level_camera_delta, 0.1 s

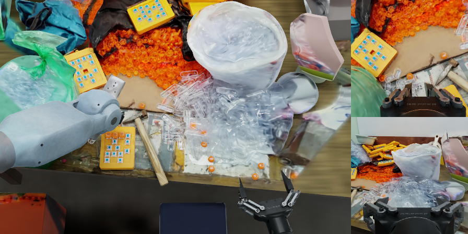R 210 1062 294, -17 28 95, 98 -2 18, 104. L -185 1151 498, -5 92 39, 88 23 -42, 27. Camera 1205, 0 92 39, 100 0 0

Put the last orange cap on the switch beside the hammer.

L490511516507470493499
